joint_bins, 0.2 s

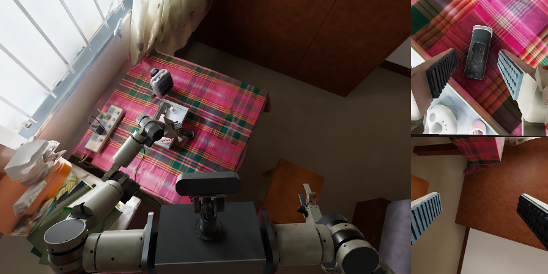R joints 66 -47 48 118 -99 -58 -153, 212 -448 96, 92 0 -39, 39 1 92, 76. L joints -159 -105 129 -67 -30 81 29, 527 100 42, 15 -48 -87, -95 -30 0, 46. Camera 44 17 1248, 36 -2 -93, -4 -100 1

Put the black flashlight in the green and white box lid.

128 128 128 128 128 128 128 255 128 127 128 133 129 124 129 153
